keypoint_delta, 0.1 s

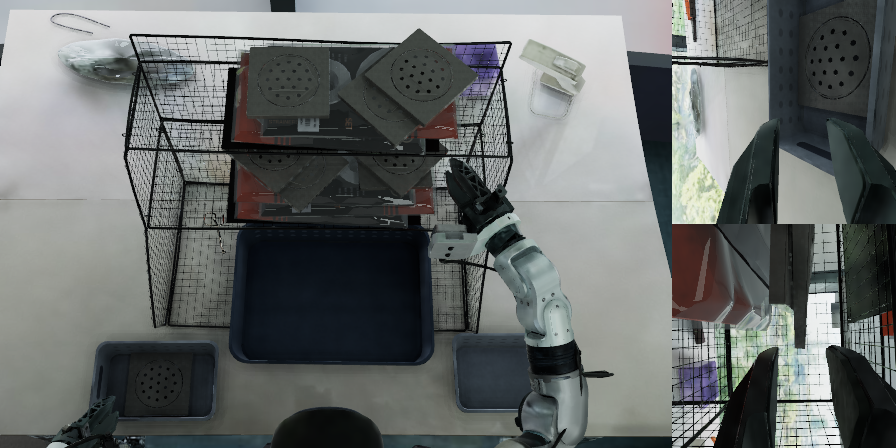R 164 846 438, -49 5 87, 4 -100 8, 29. L -321 1051 153, 34 57 75, -1 80 -61, 25. Camera 1147, 1 92 39, 100 -1 0

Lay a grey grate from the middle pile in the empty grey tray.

R500500500500496500500504500 L499493492504499501504490504
